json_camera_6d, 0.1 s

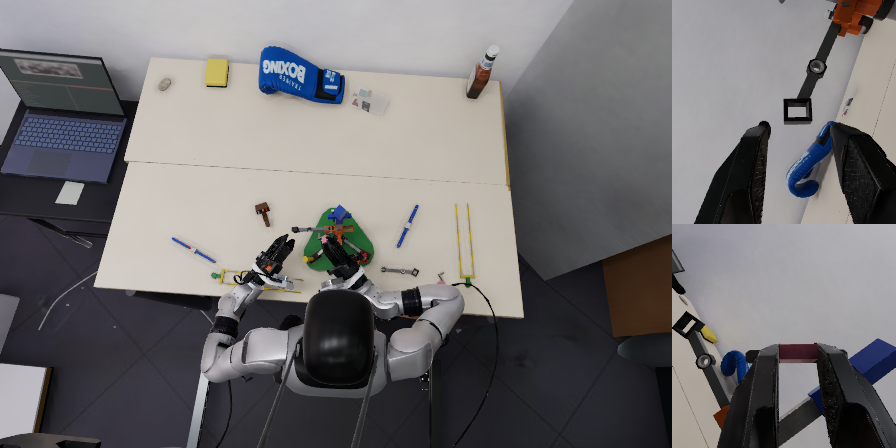R -22 44 919, -61 -78 -13, 55 -30 -78, 19. L -122 42 984, 63 -77 2, 35 30 89, 34. Camera 1079, 1 -33 -94
{"right": {"position": [-0.022, 0.044, 0.919], "rotation": [-0.568, 0.543, -0.618, 0.555, -0.302, -0.775], "gripper": 0.019}, "left": {"position": [-0.122, 0.042, 0.984], "rotation": [0.691, 0.556, -0.463, 0.350, 0.303, 0.886], "gripper": 0.034}}

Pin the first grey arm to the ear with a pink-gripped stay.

{"right": {"position": [-0.022, 0.042, 0.915], "rotation": [-0.564, 0.553, -0.613, 0.561, -0.287, -0.776], "gripper": 0.000}, "left": {"position": [-0.124, 0.042, 0.985], "rotation": [0.693, 0.552, -0.464, 0.350, 0.305, 0.886], "gripper": 0.035}}
